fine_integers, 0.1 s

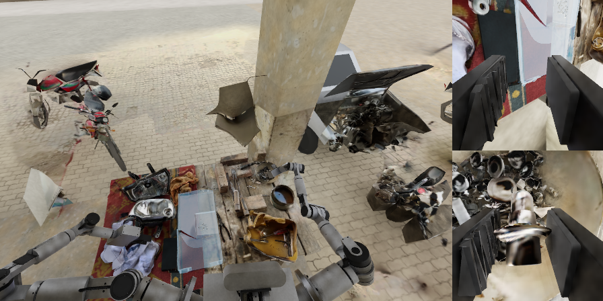R 732 -329 55, 50 9 -86, 38 -92 12, 35. L 255 468 187, 7 -64 -77, 6 -76 64, 30. Camera -122 73 1206, 70 -4 -72, -7 -100 -1
73178,-32850,5485,29458,6363,8323,3460,25508,46778,18707,24420,1020,565,2975

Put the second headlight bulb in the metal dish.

73267,-32829,5201,29516,6415,8267,3100,25513,46786,18704,24423,1020,567,2886
